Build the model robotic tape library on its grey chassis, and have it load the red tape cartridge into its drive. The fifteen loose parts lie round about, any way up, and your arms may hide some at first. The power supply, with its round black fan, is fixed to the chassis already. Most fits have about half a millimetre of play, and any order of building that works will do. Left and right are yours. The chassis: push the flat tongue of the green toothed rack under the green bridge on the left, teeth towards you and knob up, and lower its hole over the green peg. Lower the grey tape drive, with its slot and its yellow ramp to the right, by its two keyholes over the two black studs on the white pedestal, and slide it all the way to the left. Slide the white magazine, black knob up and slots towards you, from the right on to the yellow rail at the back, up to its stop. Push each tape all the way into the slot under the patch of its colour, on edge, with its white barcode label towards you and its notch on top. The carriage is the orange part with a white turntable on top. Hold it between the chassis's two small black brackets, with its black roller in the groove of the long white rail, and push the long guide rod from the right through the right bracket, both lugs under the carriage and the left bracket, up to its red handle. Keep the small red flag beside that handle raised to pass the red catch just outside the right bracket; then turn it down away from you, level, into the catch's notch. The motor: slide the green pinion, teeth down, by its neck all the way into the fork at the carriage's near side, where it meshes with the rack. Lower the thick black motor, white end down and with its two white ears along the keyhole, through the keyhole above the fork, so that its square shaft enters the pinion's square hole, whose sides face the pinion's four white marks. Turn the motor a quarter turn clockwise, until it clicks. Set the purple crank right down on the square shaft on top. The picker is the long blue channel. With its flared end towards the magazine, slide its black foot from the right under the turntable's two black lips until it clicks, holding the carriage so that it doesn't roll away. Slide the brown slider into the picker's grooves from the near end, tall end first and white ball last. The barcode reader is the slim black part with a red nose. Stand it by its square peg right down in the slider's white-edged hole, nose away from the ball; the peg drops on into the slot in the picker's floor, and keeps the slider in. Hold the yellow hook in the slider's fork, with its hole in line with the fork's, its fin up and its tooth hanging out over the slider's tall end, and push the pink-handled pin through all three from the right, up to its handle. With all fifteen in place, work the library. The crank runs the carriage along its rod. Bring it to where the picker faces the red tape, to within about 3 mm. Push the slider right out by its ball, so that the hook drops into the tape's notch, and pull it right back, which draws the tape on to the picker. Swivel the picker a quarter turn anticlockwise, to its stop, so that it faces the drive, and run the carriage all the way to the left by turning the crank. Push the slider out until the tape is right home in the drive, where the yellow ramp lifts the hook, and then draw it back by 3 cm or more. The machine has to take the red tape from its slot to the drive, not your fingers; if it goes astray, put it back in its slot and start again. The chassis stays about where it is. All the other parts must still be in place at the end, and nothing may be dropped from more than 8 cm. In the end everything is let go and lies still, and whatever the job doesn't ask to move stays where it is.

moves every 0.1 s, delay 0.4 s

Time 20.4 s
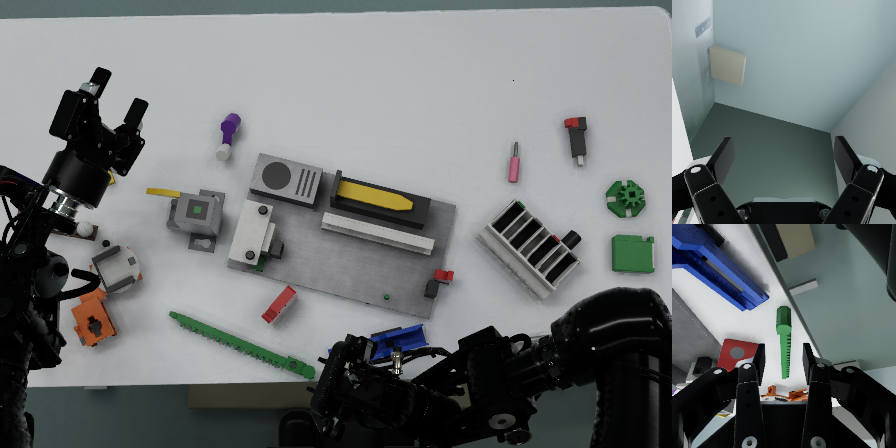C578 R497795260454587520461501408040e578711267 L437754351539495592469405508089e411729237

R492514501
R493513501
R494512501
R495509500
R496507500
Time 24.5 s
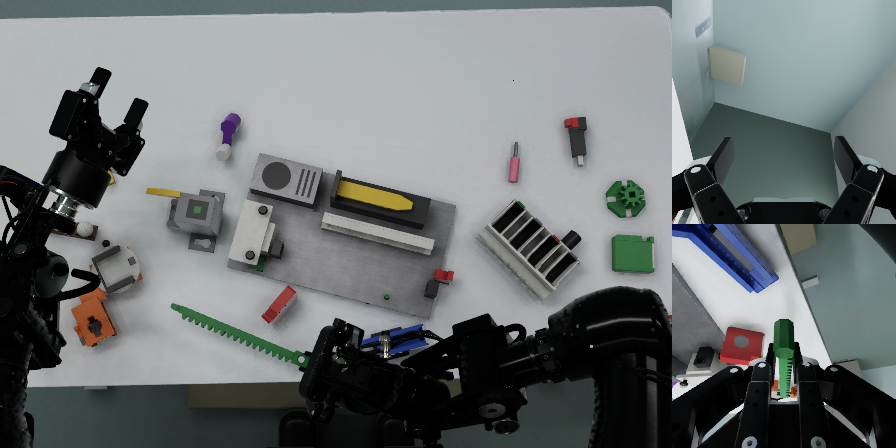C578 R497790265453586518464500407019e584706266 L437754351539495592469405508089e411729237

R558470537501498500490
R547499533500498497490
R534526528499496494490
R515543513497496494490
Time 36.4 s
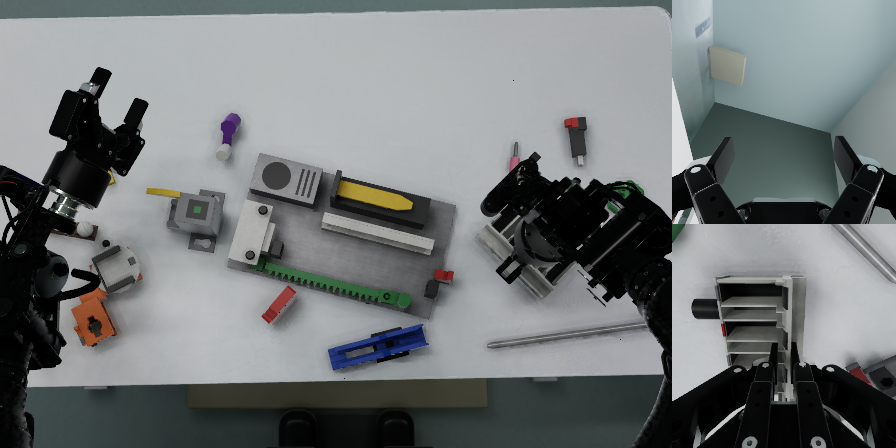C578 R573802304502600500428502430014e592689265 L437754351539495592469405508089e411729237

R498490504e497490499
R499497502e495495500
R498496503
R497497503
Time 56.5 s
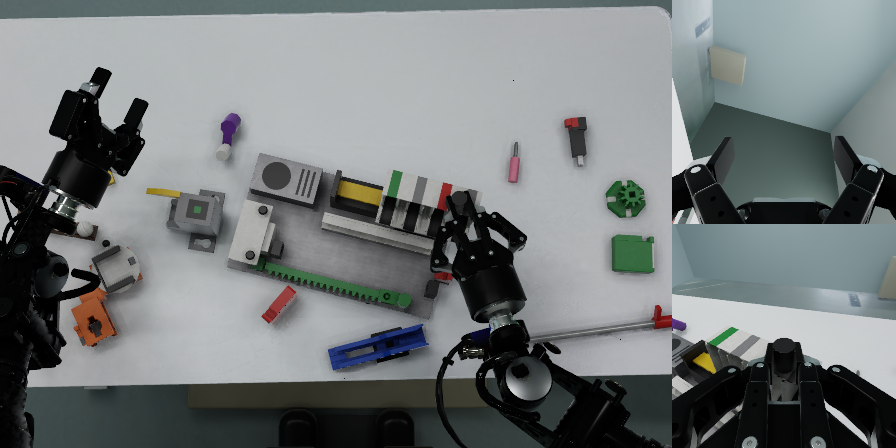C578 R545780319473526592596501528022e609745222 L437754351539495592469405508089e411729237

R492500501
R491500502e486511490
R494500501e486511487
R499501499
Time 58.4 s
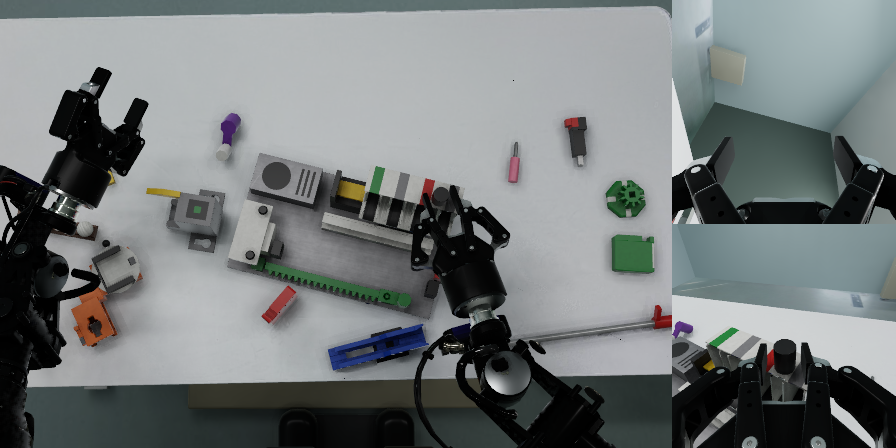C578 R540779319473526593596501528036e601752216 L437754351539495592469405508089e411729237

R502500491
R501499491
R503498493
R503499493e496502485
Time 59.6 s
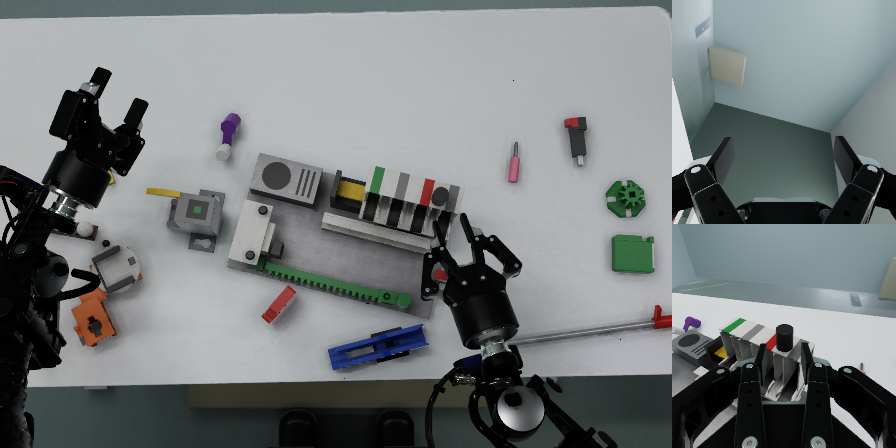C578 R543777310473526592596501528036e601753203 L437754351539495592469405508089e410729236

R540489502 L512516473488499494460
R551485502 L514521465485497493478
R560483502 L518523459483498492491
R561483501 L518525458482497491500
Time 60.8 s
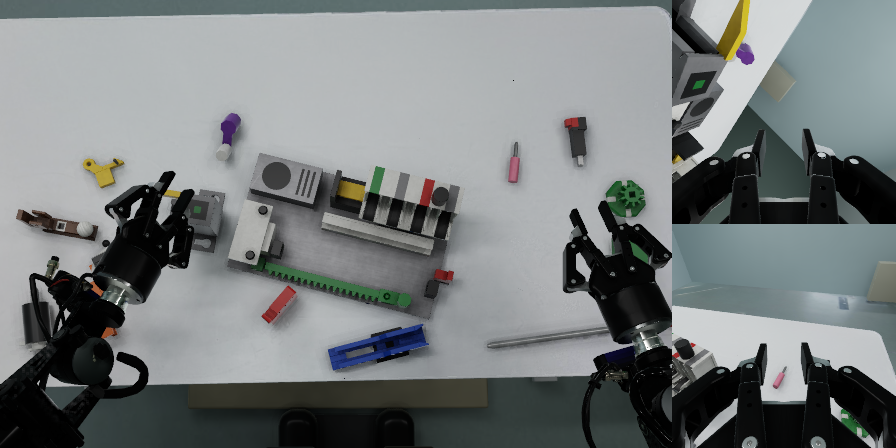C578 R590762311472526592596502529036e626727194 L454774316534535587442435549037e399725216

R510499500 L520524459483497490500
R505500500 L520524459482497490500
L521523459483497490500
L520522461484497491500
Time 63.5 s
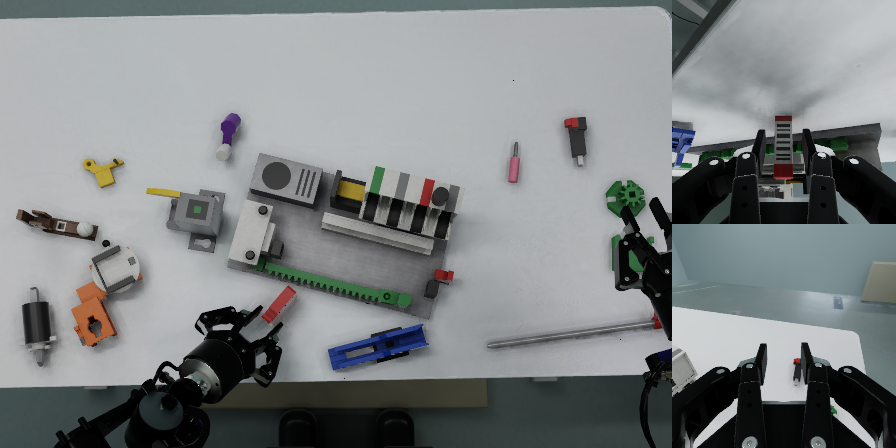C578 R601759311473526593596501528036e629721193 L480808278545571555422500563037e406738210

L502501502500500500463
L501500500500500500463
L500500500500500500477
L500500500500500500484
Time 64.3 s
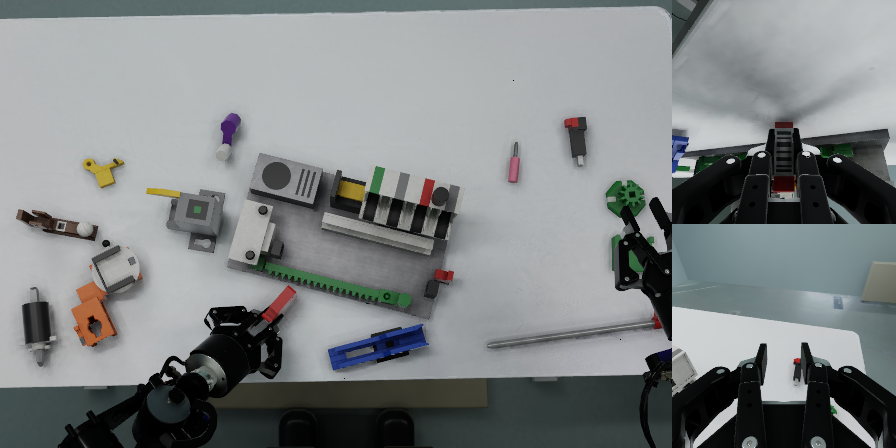C578 R601759311473526593596501528036e629721193 L482810280545571555422500563017e407739212

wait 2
L500489500
L500479500
L499469502
L499465502
L499477502
L499492502e496493505
Le497496504
L499499502
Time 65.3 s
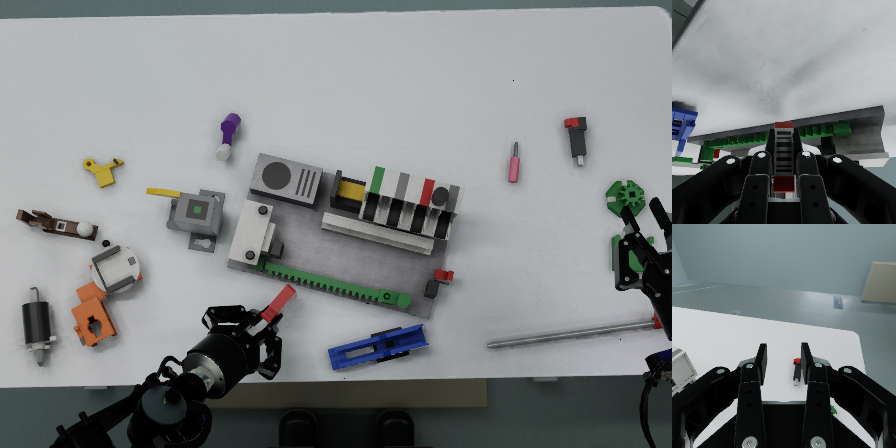C578 R601759311473526593596501528036e629721193 L482799279545571554422501563017e406737212

hold
hold
hold
hold
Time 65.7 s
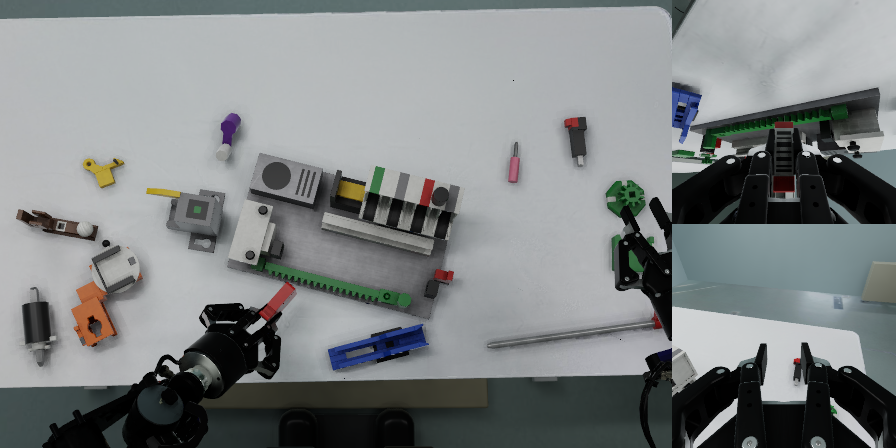C578 R601759311473526593596501528036e629721193 L482797279545571554422501563017e404735213

R489498499500497502494 L493494506501502502490
R479497497500494503494 L487488512501504503490
R463494496501490504500 L478478521502506507490
R451492495501487504500 L472472526503509509490
R445490494502484503500 L470466528505512512490e484453525
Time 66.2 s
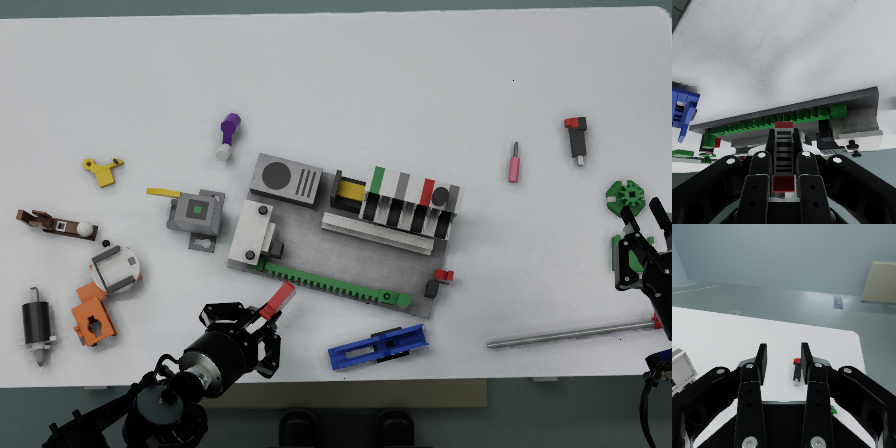C578 R600759311471526592596502529035e629721193 L481797280545571554423500564017e403733214

R443489494502483502500 L467466527505513515490e487449525
R444490494502482500500 L470463525506515517490
R444488494504482498500 L475464521506516517490
R446488495505482496500 L486467514506517518490
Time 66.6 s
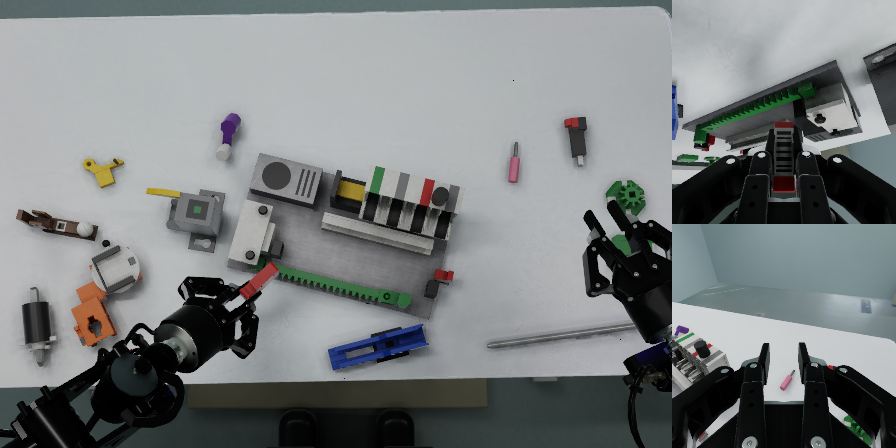C578 R582757309454524586589506546031e629722196 L473787288544575550433490574017e399723220

R445488494504482495500 L493467511506518519490e504465519
R446488495505483493500 L508467509506519518490e511453528
R446487495506483491500 L514465514507519518490
R447487495507483490500e492502539 L523463518508518516490
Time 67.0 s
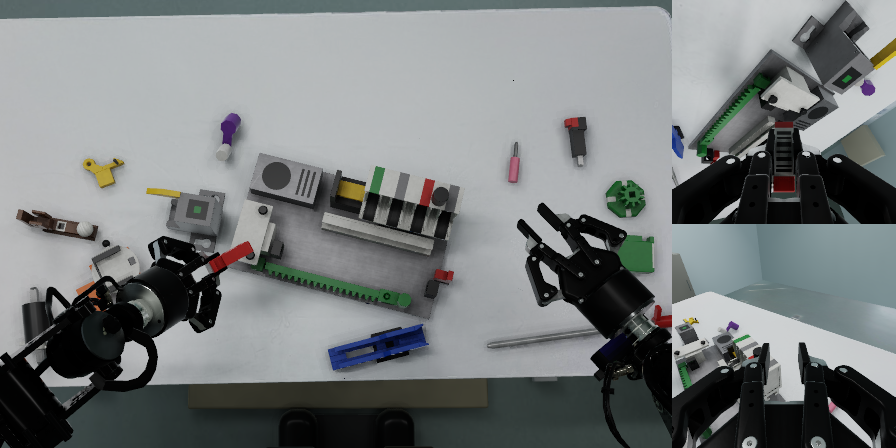C578 R560755306434523572574501567031e628726204 L463774295535582546457470585017e397705228

R447486495508484489500 L528466520507516515490
R448487495509485487500 L529470521506514512490
R447486494509486486500 L529474520505512510490
R450486494510487486500 L524482516503508507490
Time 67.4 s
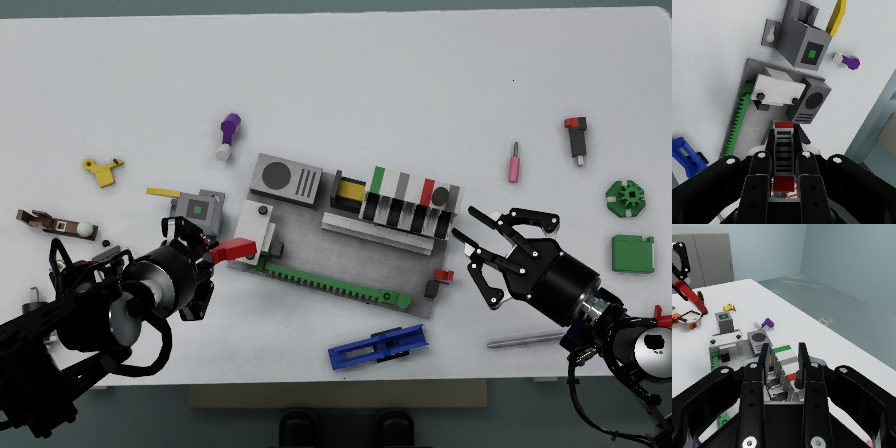C578 R539752304422530555555489583031e625728217 L467764298525587542489459591017e404689239

R451485493510488486500 L522486514502506505490
R457488494509491487500 L515491511501504504490e525480509
R461488495509492489500e476482539 L511493508501503503490e522479505
R467496500507495492500e478483531 L506493506502502502490
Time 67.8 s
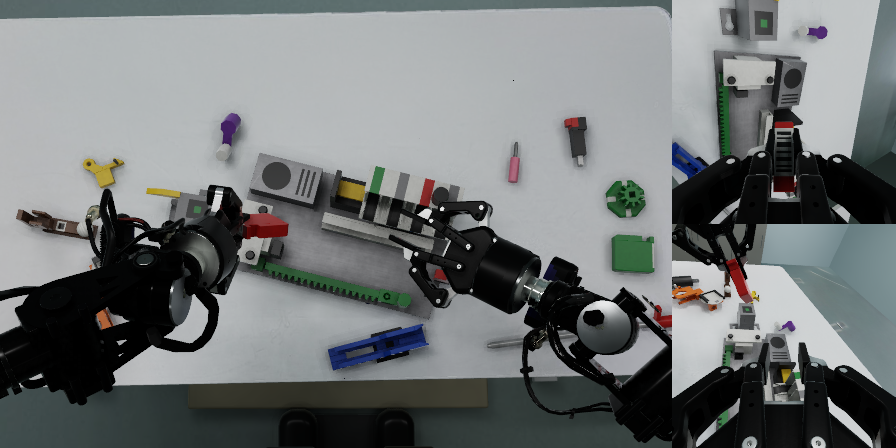C578 R520750302421542544534470589031e619728234 L477754305520587544510453588017e416676248

R472501506505497496500 L503497502
R479505506
R484505506 Le510487498
R492502504e494494507 Le510487498
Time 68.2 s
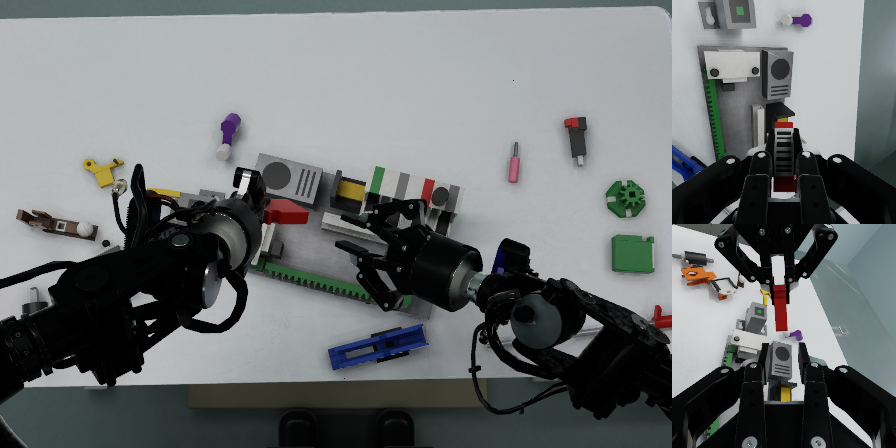C578 R505748302424551541518456588031e610724248 L482751308518588545516453587017e424670251

R496500501e499493505 L501496503
R500498502
L499502499
hold
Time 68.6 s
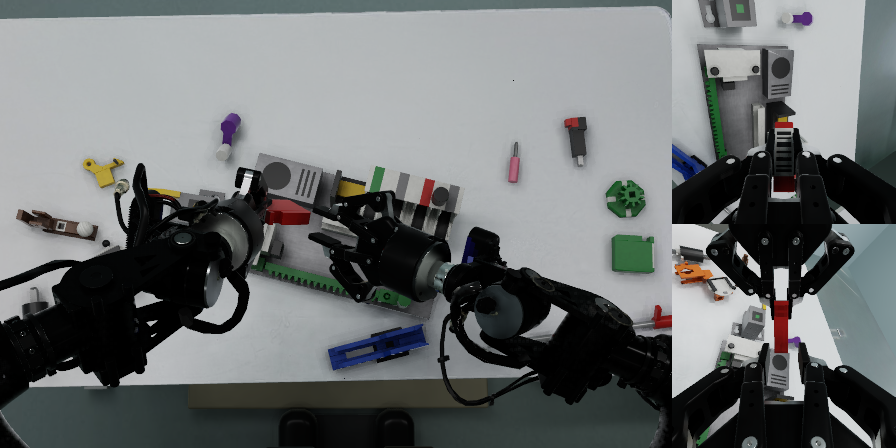C578 R499750304424551540517455588031e605723253 L482751308518588544516453587017e425668251

hold
hold
hold
hold
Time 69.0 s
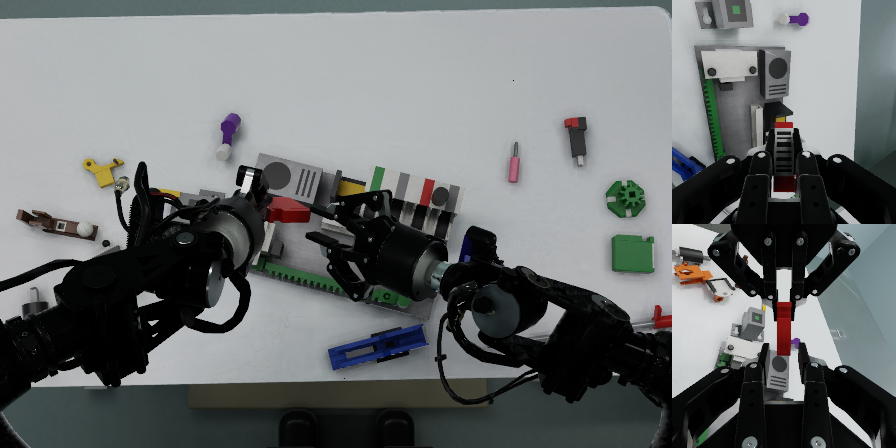C578 R499750304424551541517455588031e605722254 L482751308518588545516453587017e426667250

hold
R493505504
R488509507
R486508505
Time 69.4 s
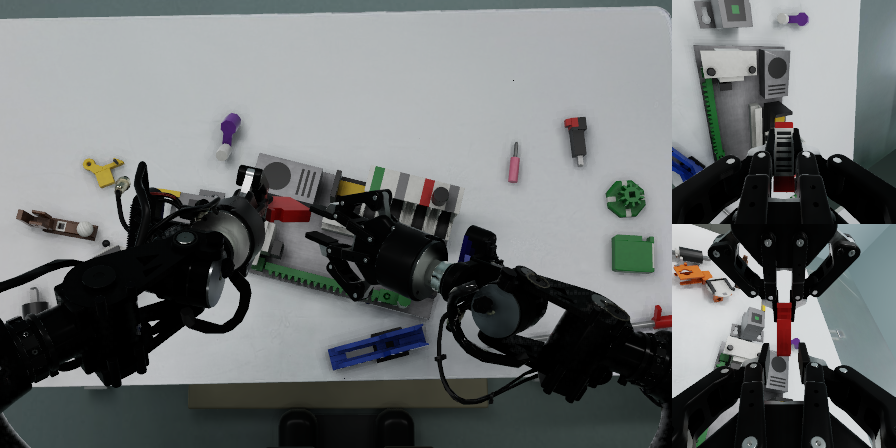C578 R499750304424551541516454587031e604722255 L482751308518588545516453587017e426667250

R488506504e491495508
R490505503e493492508
R493503504
R493502503
R495502501
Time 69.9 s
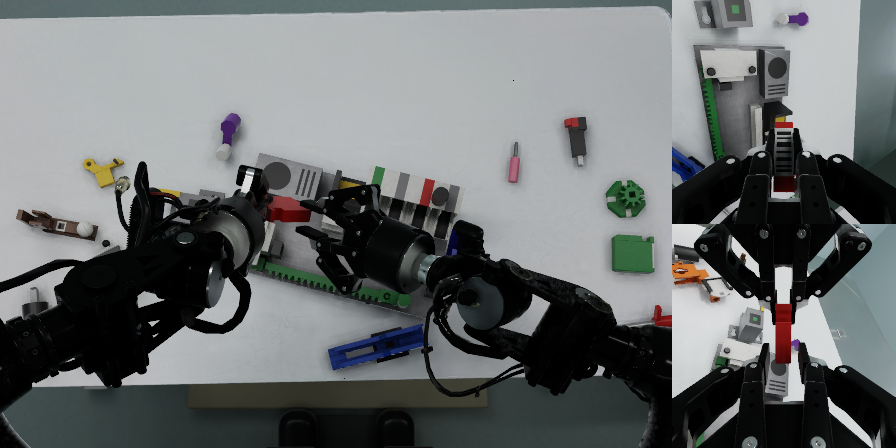C578 R495753307424551541517455588031e601722256 L482751308518588545516453587017e426667250

R495502501
R494503502e495493505
R493503502e495492506
R496501502501500500470
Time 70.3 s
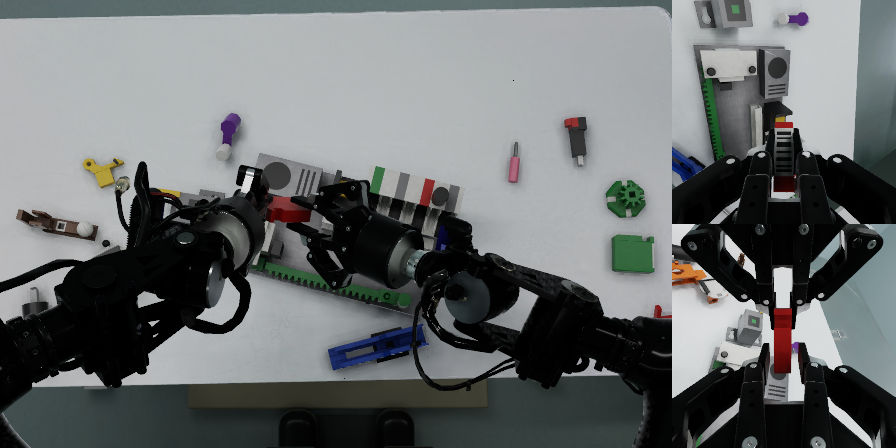C578 R493754308424551541517455588031e598721258 L482751308518588545516453587017e426667250

R498499500500500500469
R499500499500500500483
R499500499500500500484
R499500499500500500484
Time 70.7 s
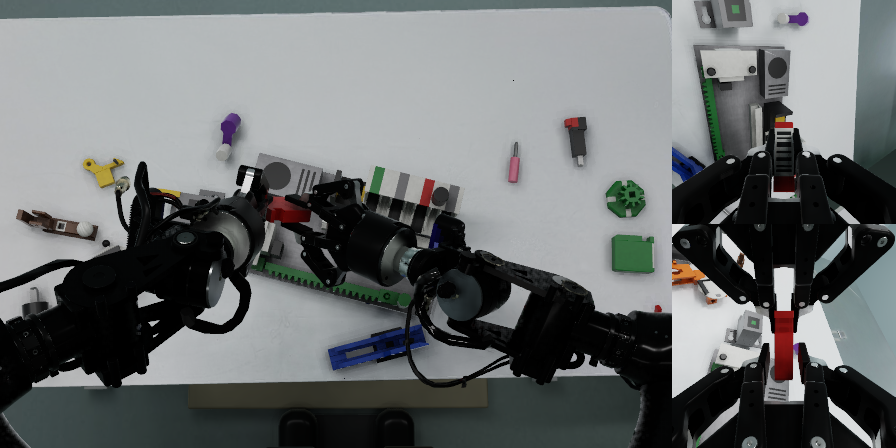C578 R491756309424551541517454587018e597719259 L482751308518588545516452587017e426667250

R499500499500500500484
hold
hold
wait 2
L500500500500500500514
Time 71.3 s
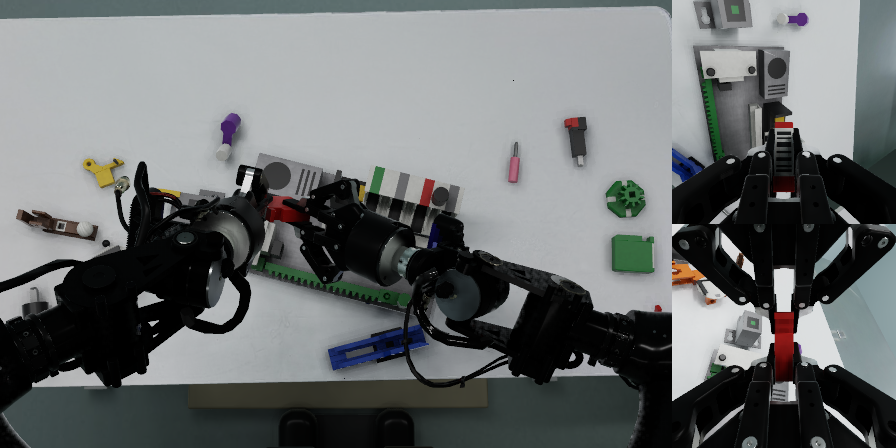C578 R491756309425551541517454587017e597719260 L482751308518588545516453587017e426667250

L500500500500500500512
L500499500500500500509
hold
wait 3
L498489495
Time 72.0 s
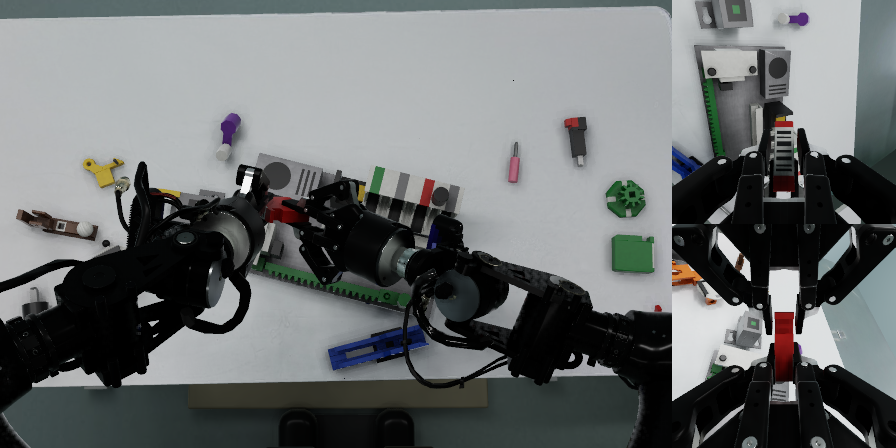C578 R491756309425551541517454587017e597719260 L482751308518588544516453587028e426666249

L495478490
L494472489
L494471489e499475477
L496482494e503481484
L498490501
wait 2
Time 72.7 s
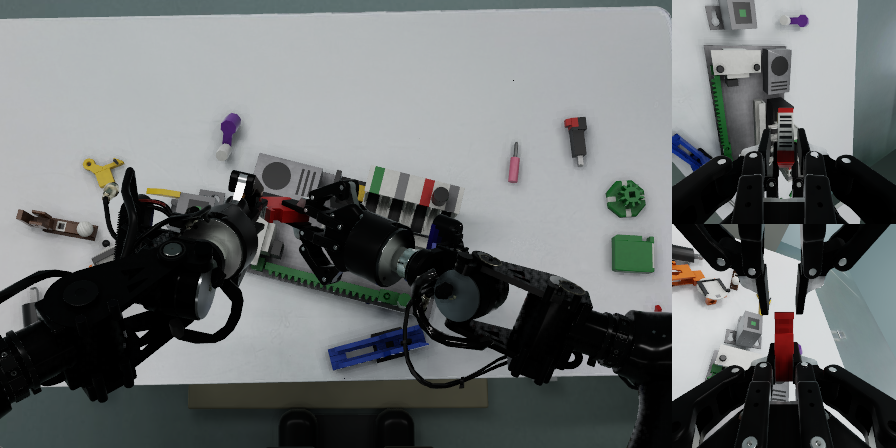C578 R491756309425551541517454587017e597719260 L480743302519588543516454588028e424662245

hold
R508504498499496497490 L489505499
R516509496499493495490 L480509498
R531516498500490490490 L464516496
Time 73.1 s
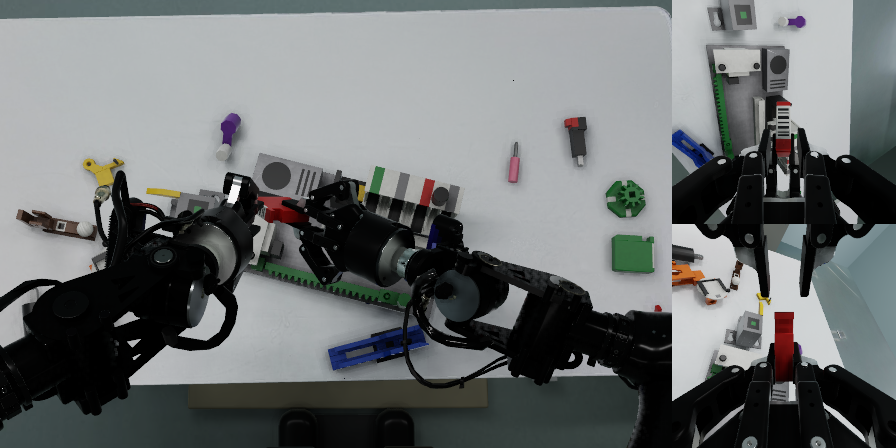C578 R491756309425551541517454587017e598718259 L480740303518588544516453587028e423659241

R539522495499487487490 L453521494e477504480
R545523497499486486490 L446525492e475506477
R547523495499485485490 L445522494
R548523495499486485490e509470500 L446522494
R546523495499485486490e504471502 L448523493
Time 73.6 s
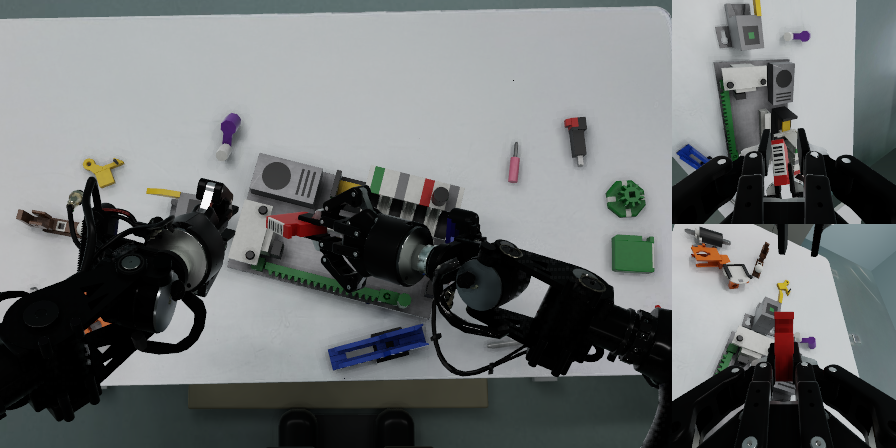C578 R500762304426561527496456590017e603713259 L467747301518588544517453587028e417661237

R546522496499485485490 L453520494
R545522496499485485490 L458518494
R544522494499484485490 L466515496
R544520496500484485490 L471513497
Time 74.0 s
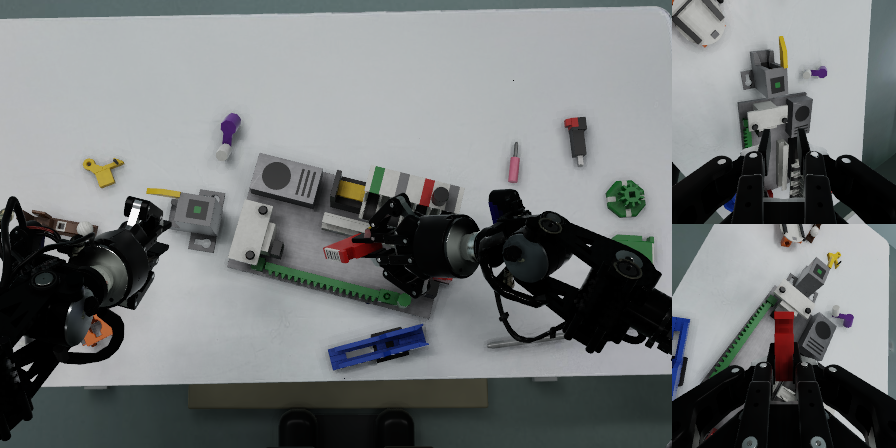C578 R519773300436576507466463586017e606702259 L445756299519588544518452586028e407665228

R543520496500484485490 L478510498
R543522494499484485490 L483507498
R540521494499484486490 L491504499
R539521494499484487490 L496501500
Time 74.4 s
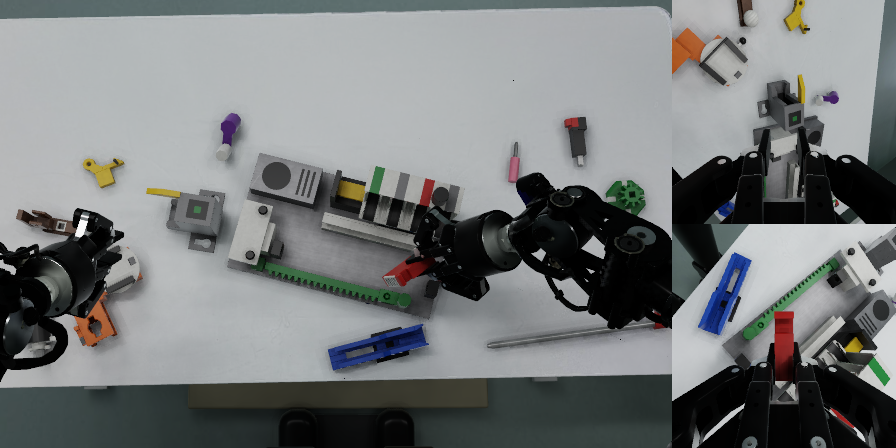C578 R538783295453588491439476576017e602691261 L431763297519588544517453587028e402669223

R533518495499486488490
R529517495499489490490
R519520496500492493490
R511524498500496496490e481511506 Le503496503
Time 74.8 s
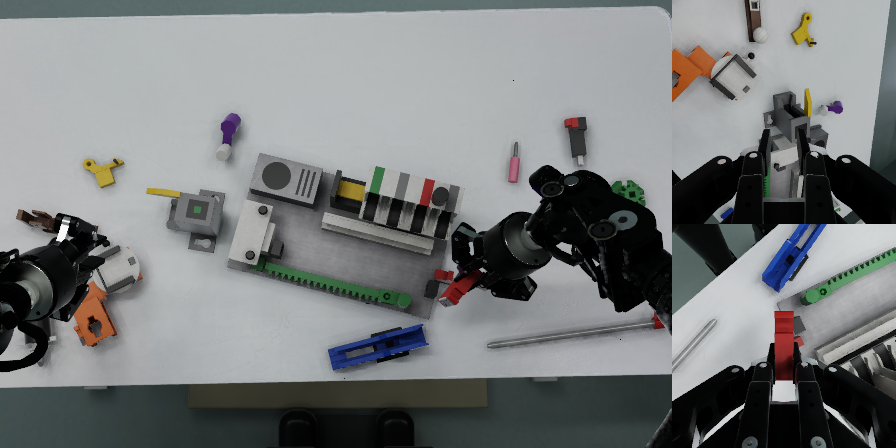C578 R556792292476595480420492559017e594686265 L427764296519588544516453587028e401671222

R504522499e479510506 Le504495503
R502518501 L500499502
R498509501
R500503500
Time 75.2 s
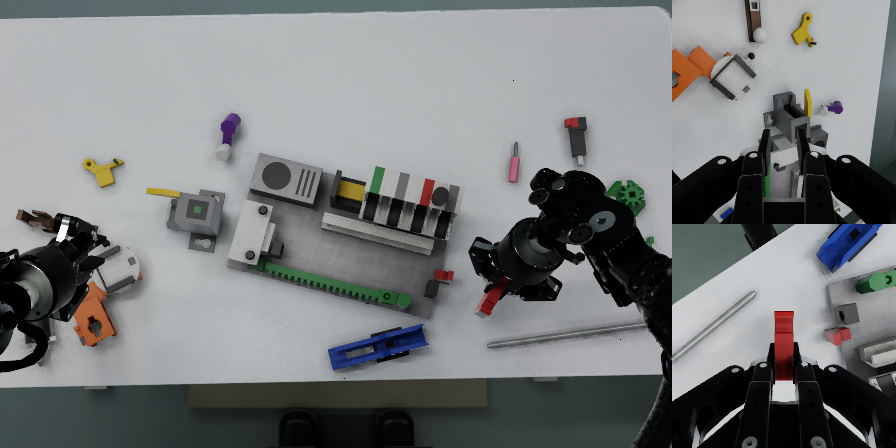C578 R565800290488597477413501549017e589689266 L427765296518588544515453587028e401671222

hold
hold
hold
hold
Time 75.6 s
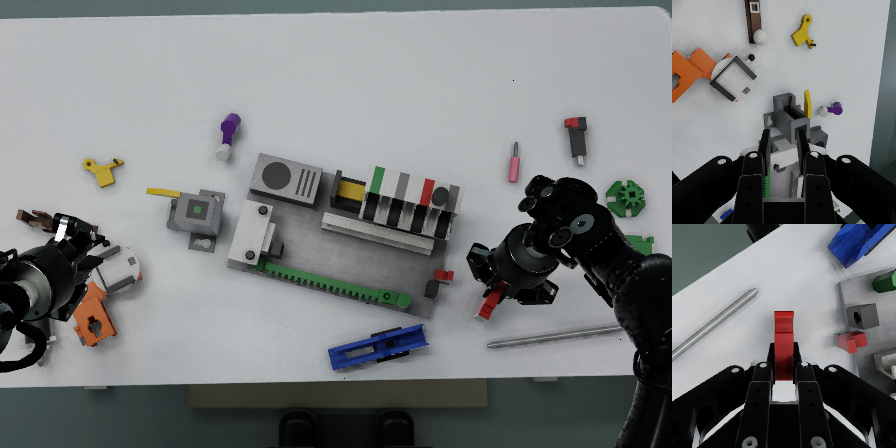C578 R565805290489597477412502548017e585692268 L427764297518588544516453587028e401670222

hold
hold
hold
R500503501
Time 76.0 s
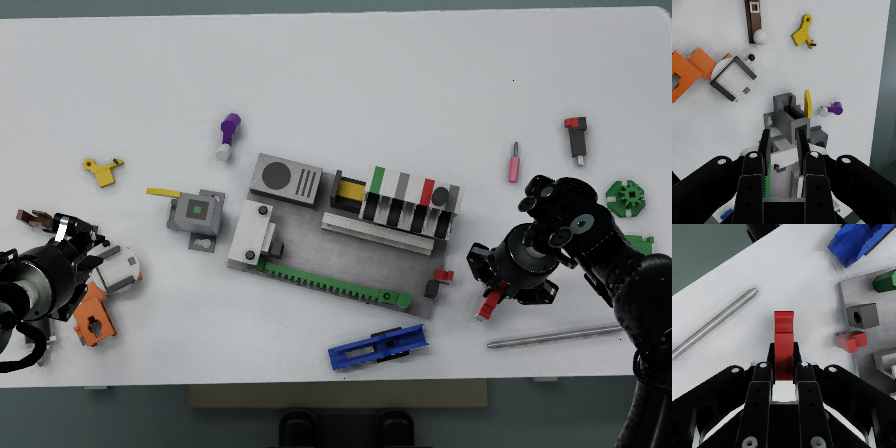C578 R565805290489597477412502548017e585692268 L427764297518588544516453587028e402670223

R500506501
R500506499
R500506498e488502502
R500507499e486502502
R500504501
hold
